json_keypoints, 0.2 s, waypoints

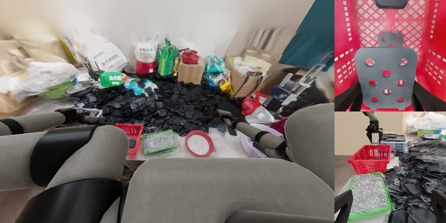R 489 -137 219, 0 100 0, 100 0 -1, 89. L 388 464 141, 1 -8 -100, -100 6 -2, 54. Base. Camera 64 58 678, 70 0 -72, 0 -100 0
{"right": {"points": [489.5, -257.0, 218.4, 434.7, -137.0, 219.2, 544.2, -137.0, 218.5]}, "left": {"points": [386.7, 473.1, 261.1, 351.3, 466.0, 140.8, 425.0, 461.7, 142.0]}, "base": [0.0, 0.0, 0.000]}

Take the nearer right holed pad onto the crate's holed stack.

{"right": {"points": [489.0, -258.0, 217.6, 433.9, -138.0, 218.4, 543.9, -138.0, 217.7]}, "left": {"points": [386.2, 473.4, 260.6, 356.1, 465.9, 140.4, 419.2, 462.2, 141.5]}, "base": [0.0, 0.1, 0.000]}
